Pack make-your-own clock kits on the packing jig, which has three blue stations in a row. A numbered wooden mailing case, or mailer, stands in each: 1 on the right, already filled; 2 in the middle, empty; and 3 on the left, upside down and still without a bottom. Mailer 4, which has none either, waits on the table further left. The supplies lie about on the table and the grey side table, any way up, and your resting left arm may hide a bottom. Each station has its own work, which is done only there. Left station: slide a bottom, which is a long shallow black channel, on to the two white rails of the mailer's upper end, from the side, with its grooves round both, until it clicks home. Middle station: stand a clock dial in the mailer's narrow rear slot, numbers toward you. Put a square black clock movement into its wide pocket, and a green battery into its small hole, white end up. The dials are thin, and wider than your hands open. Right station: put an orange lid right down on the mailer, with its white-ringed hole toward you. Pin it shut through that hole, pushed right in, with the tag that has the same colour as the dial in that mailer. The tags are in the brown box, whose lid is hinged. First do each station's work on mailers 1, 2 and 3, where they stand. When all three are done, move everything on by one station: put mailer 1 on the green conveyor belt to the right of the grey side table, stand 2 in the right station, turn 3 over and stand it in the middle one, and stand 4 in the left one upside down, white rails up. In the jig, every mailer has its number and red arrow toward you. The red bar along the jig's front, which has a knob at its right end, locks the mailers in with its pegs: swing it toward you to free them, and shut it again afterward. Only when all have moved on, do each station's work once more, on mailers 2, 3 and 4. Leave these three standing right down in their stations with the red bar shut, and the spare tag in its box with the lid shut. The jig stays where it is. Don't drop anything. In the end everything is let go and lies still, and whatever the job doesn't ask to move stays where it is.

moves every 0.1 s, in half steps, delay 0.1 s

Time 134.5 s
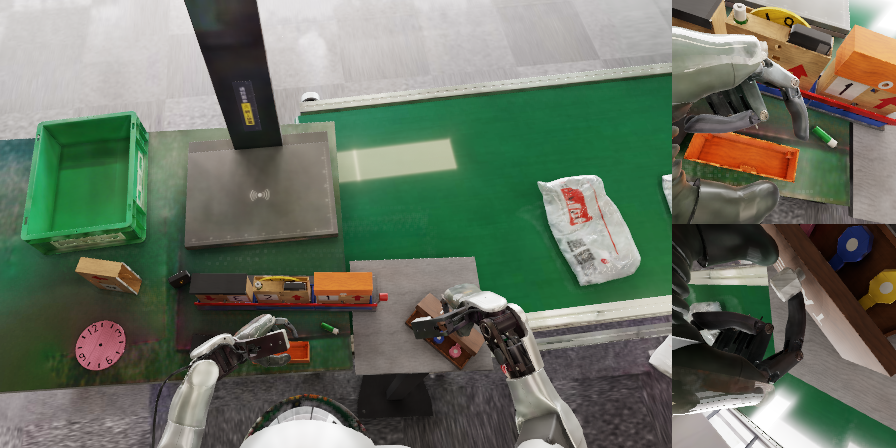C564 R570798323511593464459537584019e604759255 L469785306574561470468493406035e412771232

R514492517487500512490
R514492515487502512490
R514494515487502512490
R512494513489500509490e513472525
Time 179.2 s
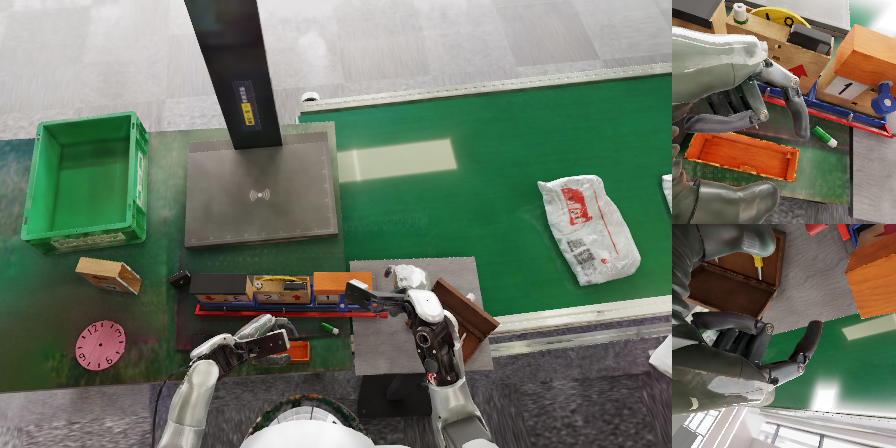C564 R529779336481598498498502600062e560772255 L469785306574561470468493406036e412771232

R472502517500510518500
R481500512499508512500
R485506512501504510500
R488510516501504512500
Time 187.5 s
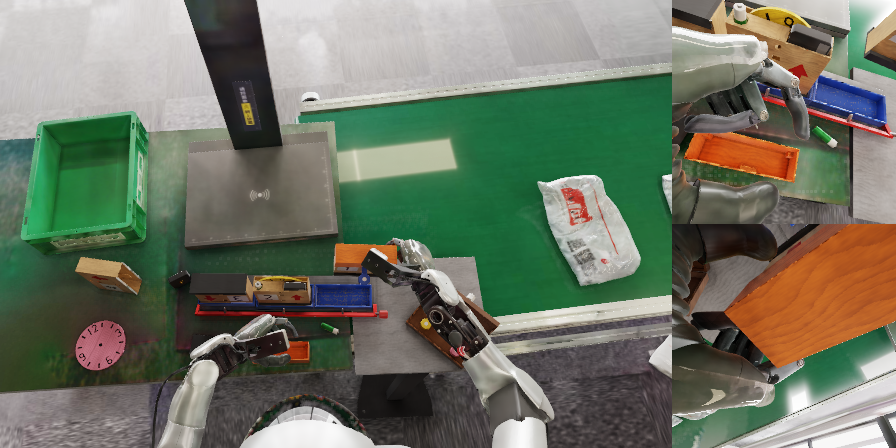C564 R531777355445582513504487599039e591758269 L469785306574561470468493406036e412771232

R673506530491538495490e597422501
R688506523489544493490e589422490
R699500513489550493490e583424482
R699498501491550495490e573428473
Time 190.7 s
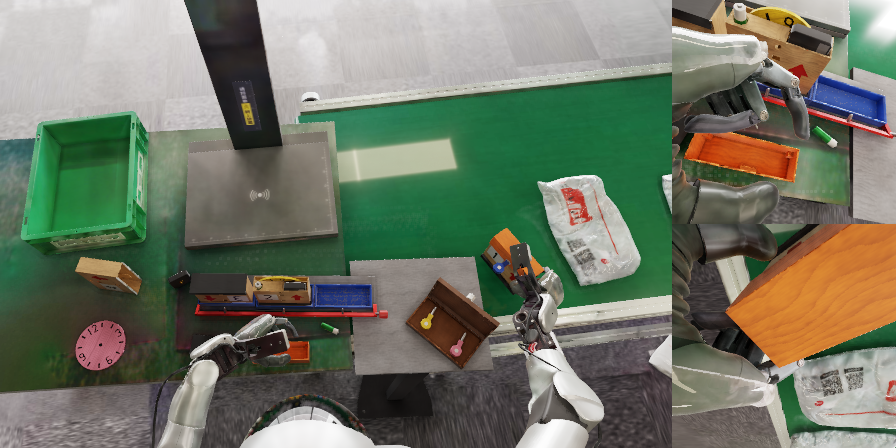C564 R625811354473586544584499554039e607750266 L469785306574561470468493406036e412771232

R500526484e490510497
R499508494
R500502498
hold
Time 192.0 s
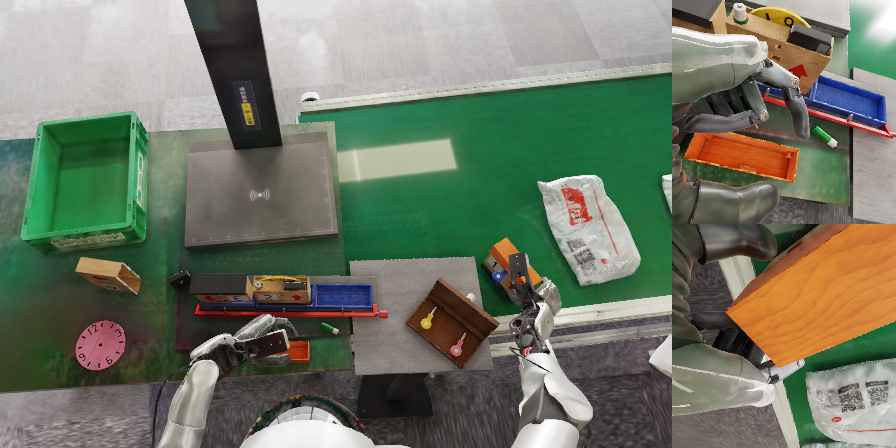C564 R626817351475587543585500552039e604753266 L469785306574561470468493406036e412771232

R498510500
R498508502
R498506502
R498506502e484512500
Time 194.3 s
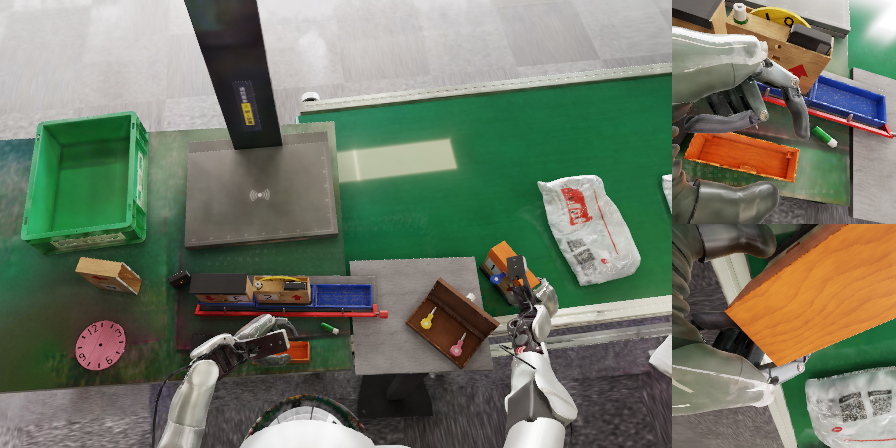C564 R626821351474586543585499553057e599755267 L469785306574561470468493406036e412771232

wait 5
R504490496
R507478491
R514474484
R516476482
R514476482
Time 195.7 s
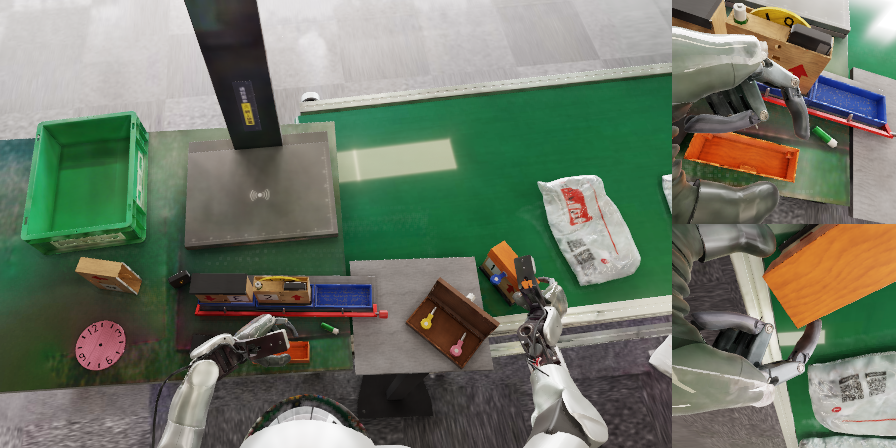C564 R627812348472586543583499556060e610753258 L469785306574561470468493406036e412771232

R509476487502482502500
R505472491502484500500
R497474494502484500500
R494472497504482502500
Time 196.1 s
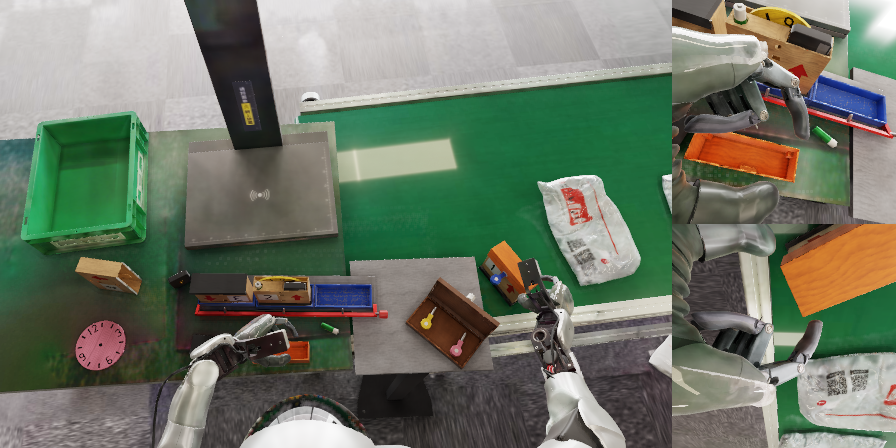C564 R627807346465584541575499566061e615750253 L469785306574561470468493406036e412771232

R496472496504482502500
R500482498502488500500
R496484500502490500500e505500491
R486480502502486500500e505500491
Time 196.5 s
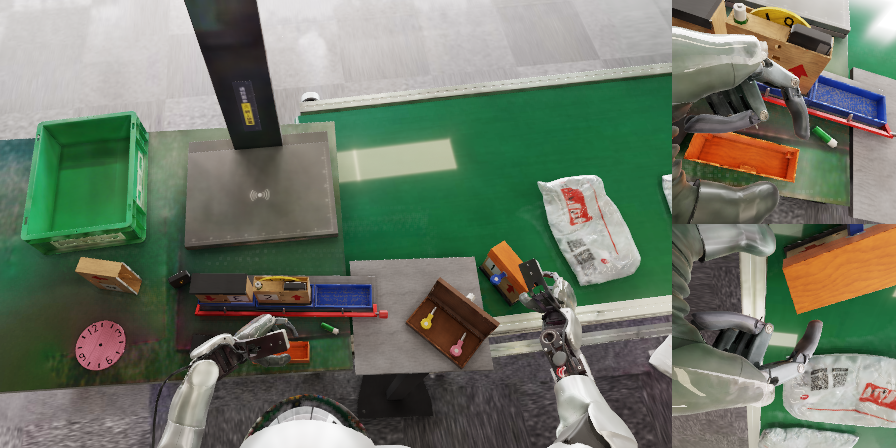C564 R626802346460583539568498574061e618747251 L469785306574561470468493406036e412771232

R480480502502484500500
R482480502502484500500
R486478504504486500500
R483478506504488502500
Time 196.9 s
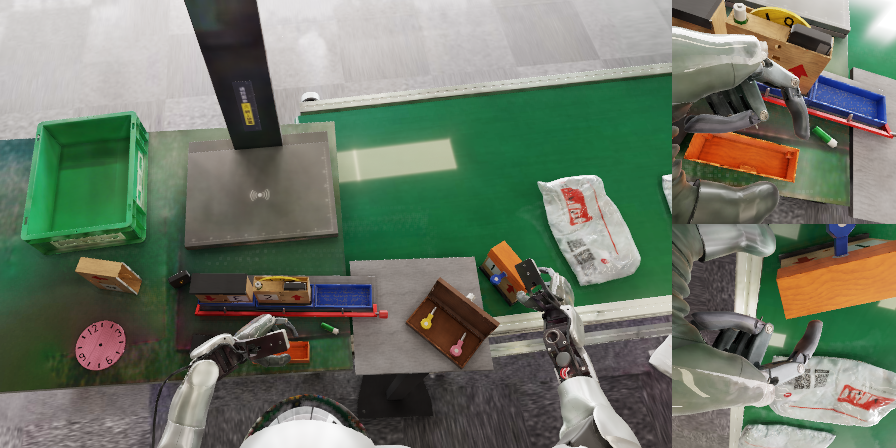C564 R622798346455582536558496581061e620746250 L469785306574561470468493406037e412771232

R479480507504488502500
R479480507504486500500
R479480507504486500500
R479480507504488500500
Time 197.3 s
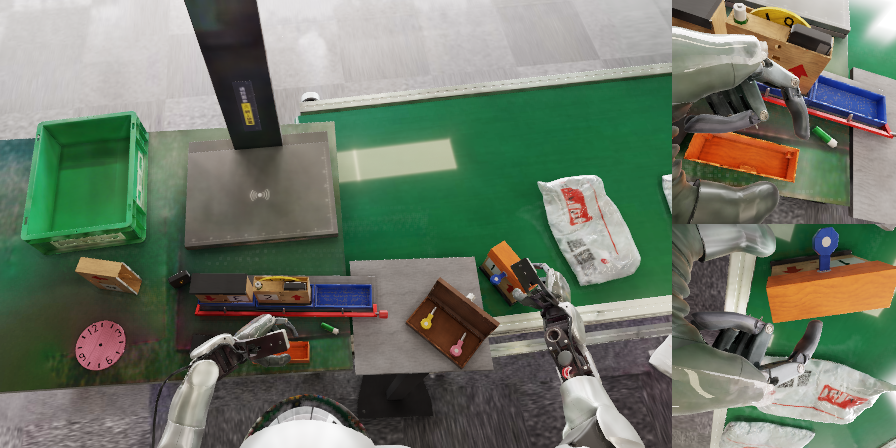C564 R618794347452581534552494585061e620745250 L469785306574561470468493406037e412771232

R477482507502488500500
R476484505502488500500
R474484505504488500500
R474488505504488500500
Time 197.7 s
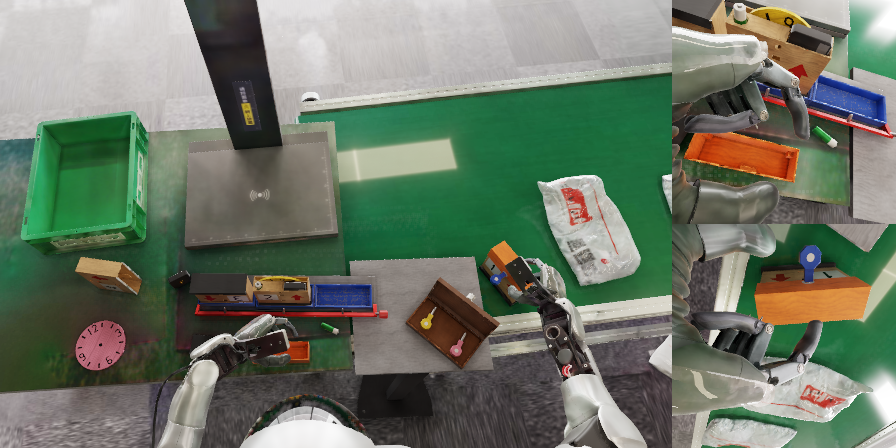C564 R613791348449580532545493589061e621744250 L469785306574561470468493406037e412771232

R474488505502488500500
R472486505502490500500
R472486505504490500500
R472488505504490500500
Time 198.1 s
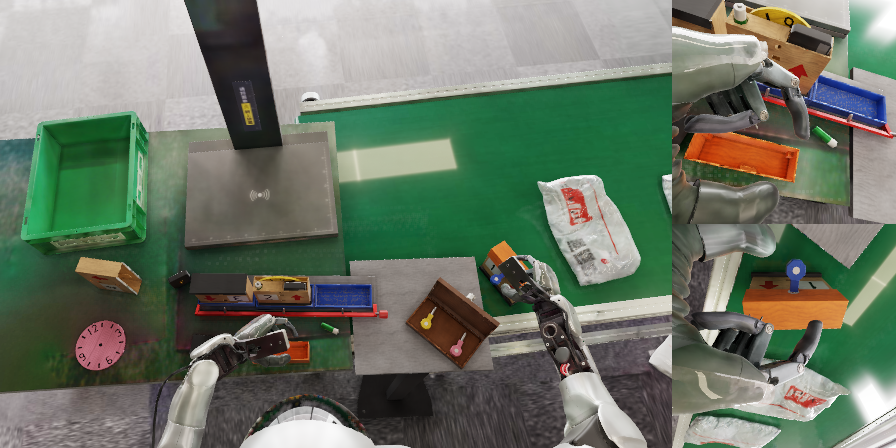C564 R607788349446579530537490592061e621744251 L469785306574561470468493406037e412771232

R480492504502492500500
R478492505502492500500
R476490505502492500500
R470490503502490500500
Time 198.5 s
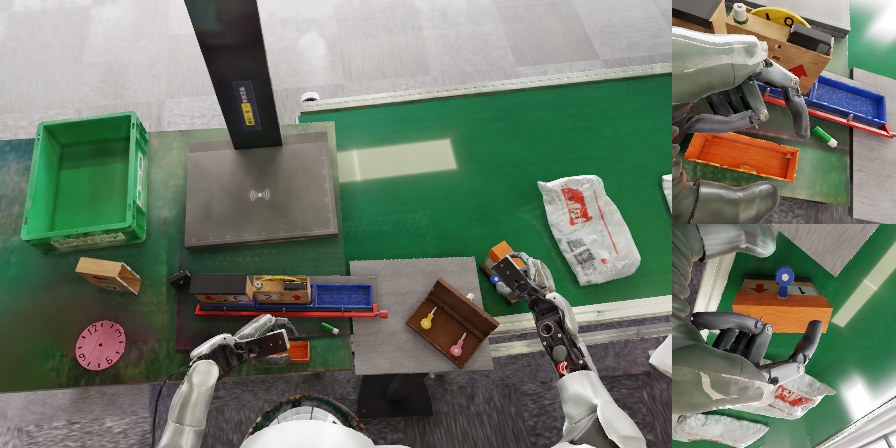C564 R603787350445578529533489594061e620744252 L469785306574561470468493406037e412771232

R470490503502490500500
R470490503502490500500
R470490505502490500500
R470490505502490500500
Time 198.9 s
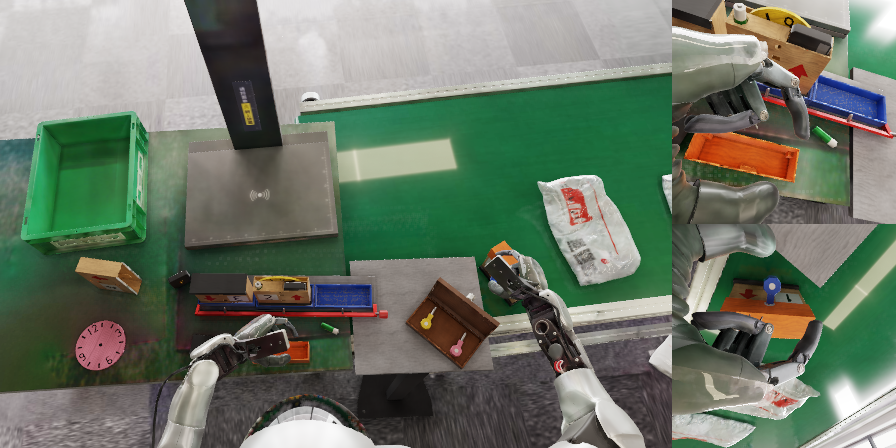C564 R598785350443578526527487595061e620744252 L469785306574561470468493406037e412771232

R470490503504492500500
R470490503504492500500
R470492503502492500500
R470492503502492502500
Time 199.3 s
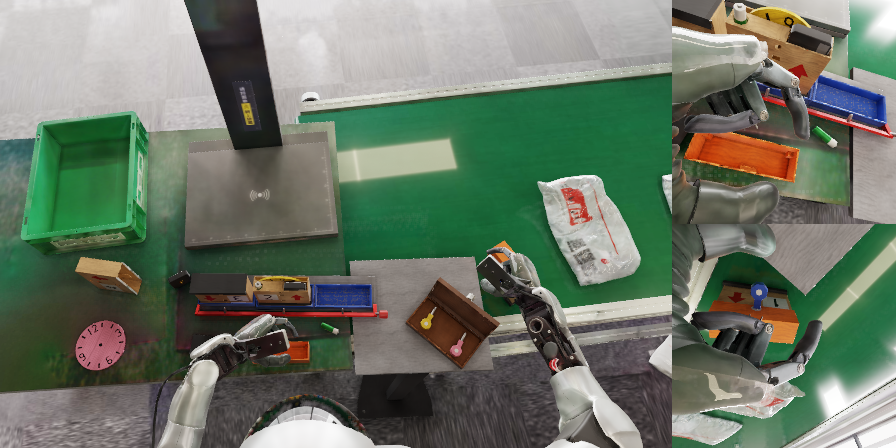C564 R592783351442577525522485597061e619745253 L469785306574561470468493406037e412771232

R470494501502492500500
R470494501502492500500
R470492503502492500500
R470492503502494500500
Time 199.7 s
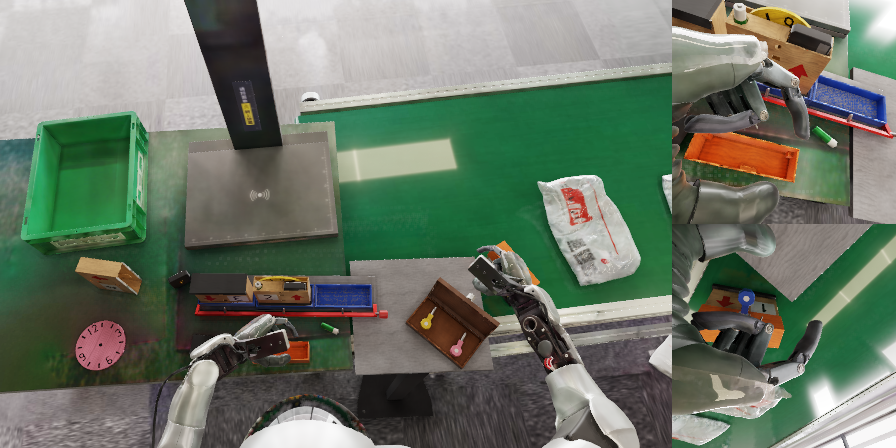C564 R586782351440577523517484597061e618745255 L469785306574561470468493406037e412771232

R470494503502494500500
R470494501502494500500
R470494501502494500500
R470494501502494500500
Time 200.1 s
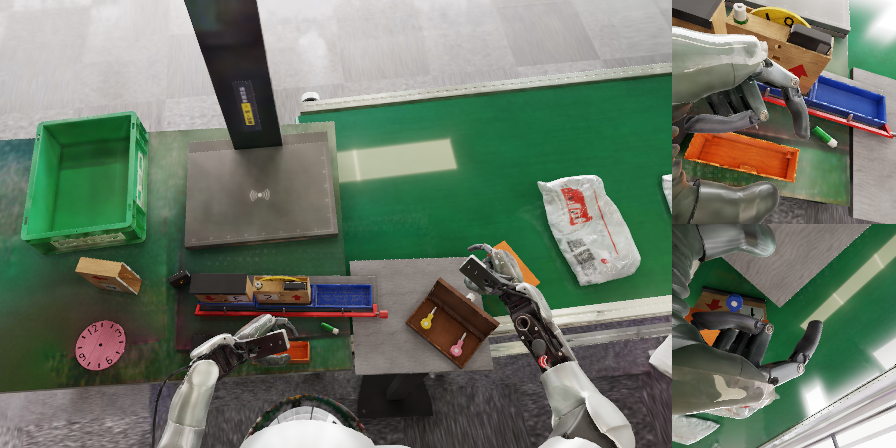C564 R581781352439576522513482598061e617746256 L469785306574561470468493406037e412771232

R470494501502494500500
R470494501502494500500
R470494501500494500500
R470494503500494500500
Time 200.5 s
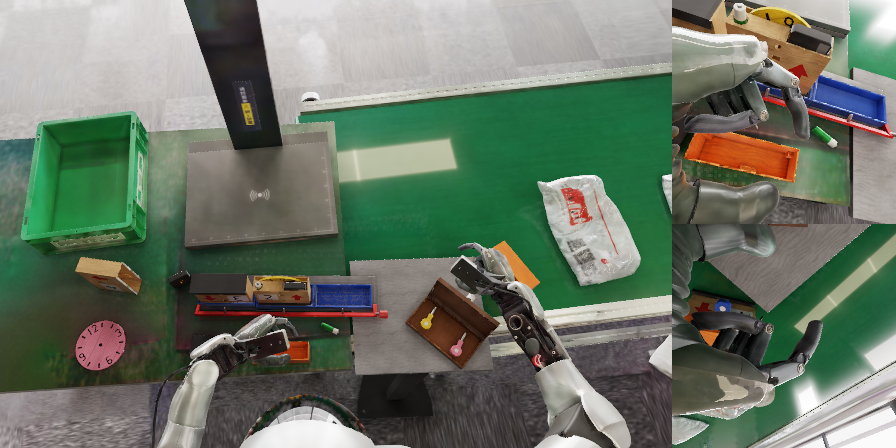C564 R575780352438576520509481598061e616747257 L469785306574561470468493406037e412771232

R470494503502494500500
R470496501
R470496499502496500500
R470496499502494500500
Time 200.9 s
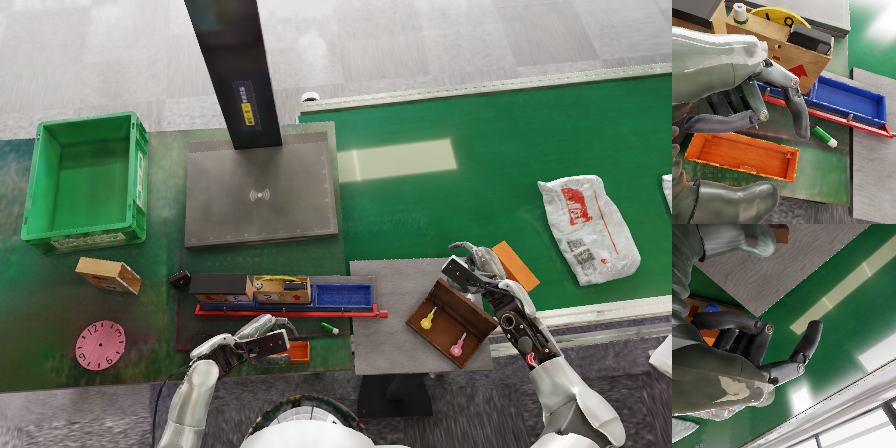C564 R569779352437576519506480598061e614748258 L469785306574561470468493406037e412771232

R470496501
R468496502500494500500
R468496500
R470496499502494500500
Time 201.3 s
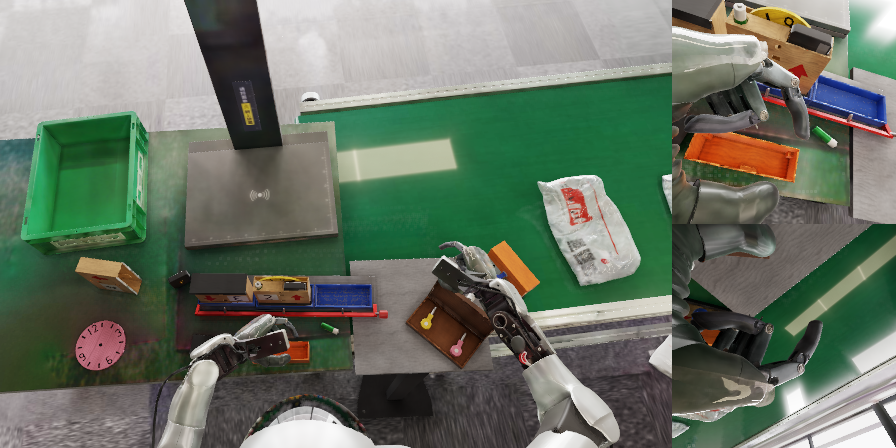C564 R563778352436575517503480598061e613749260 L469785306574561470468493406037e412771232

R472496499
R472496501
R470496501500496500500
R468496500
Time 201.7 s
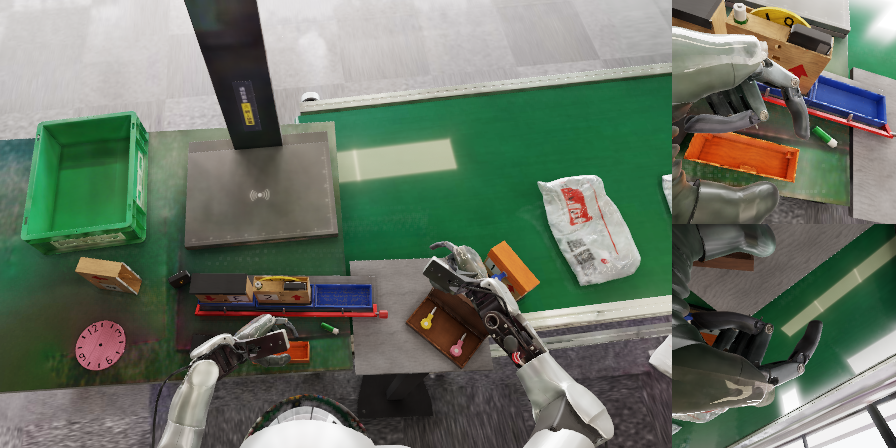C564 R558778352436575516500479598061e611750261 L469785306574561470468493406037e412771232

R468496500502496500500
R468496500
R470496499500496500500
R468496500
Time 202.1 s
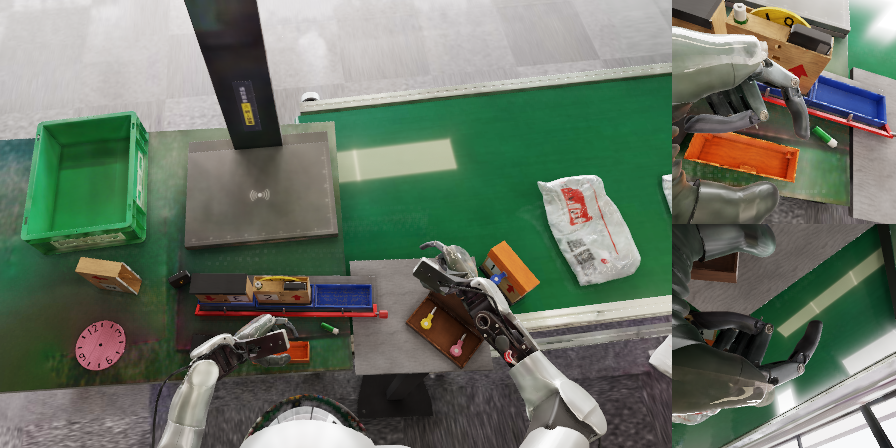C564 R551777351435575515498479598061e608751263 L469785306574561470468493406037e412771232

R470498499500496500500
R470498499
R472498499502496500500
R470498497
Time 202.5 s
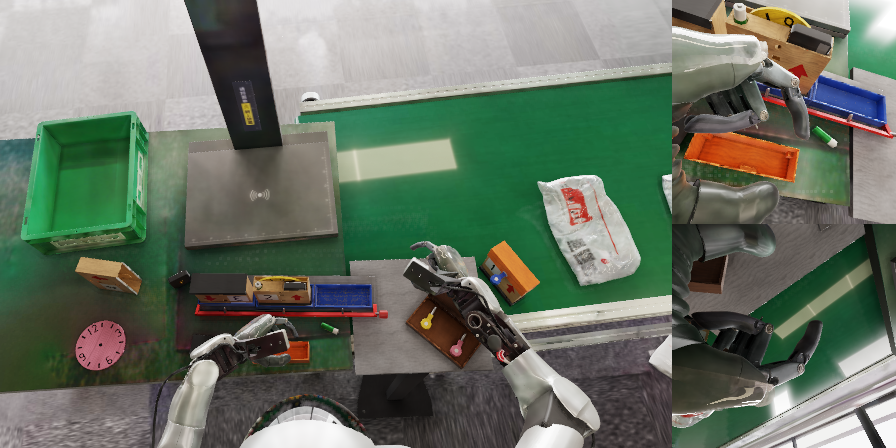C564 R546777351435574514496479598062e606752264 L469785306574561470468493406037e412771232

R468498498
R468498498500498500500
R468498500
R470498499500498502500
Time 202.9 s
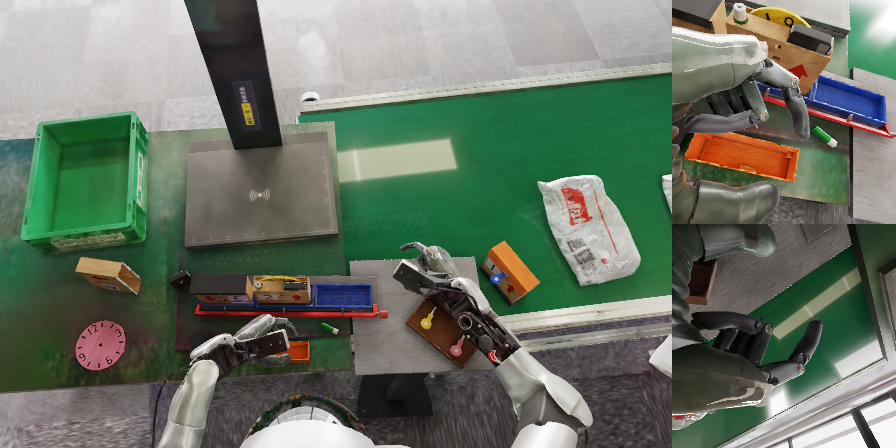C564 R540777351434574513495478597062e603754265 L469785306574561470468493406037e412771232

R470498499
R472500499500498500500e489498513
R470500497e489496513
R472498499498498500500
